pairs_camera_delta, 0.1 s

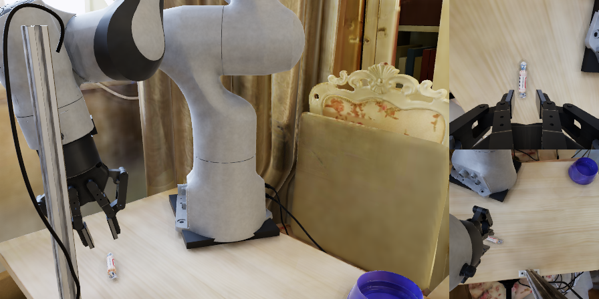R -188 123 637, 22 90 37, 91 -33 25, 29. Camera 390, 0 -95 -31

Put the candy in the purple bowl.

position x=-3 y=+5 z=+6 rotation rx=+1.8 ry=+1.8 rz=+0.7 grip=-1
